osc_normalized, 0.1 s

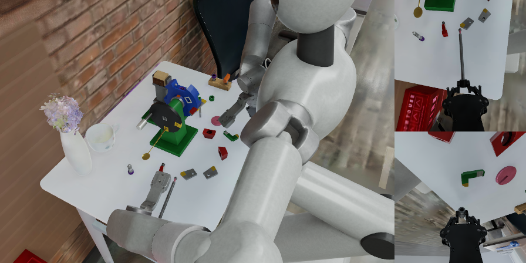R 160 -191 55, -7 -26 -96, 88 -47 6, 20. L 262 343 52, 16 -45 -88, -97 -22 -6, 22. Camera -76 710 983, 32 -60 -73, -88 -47 0

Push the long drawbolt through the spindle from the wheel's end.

[0.031, 0.010, 0.000, -0.007, 0.010, 0.072, 1.00, 0.030, -0.082, 0.033, 0.002, -0.020, -0.060, 1.00]
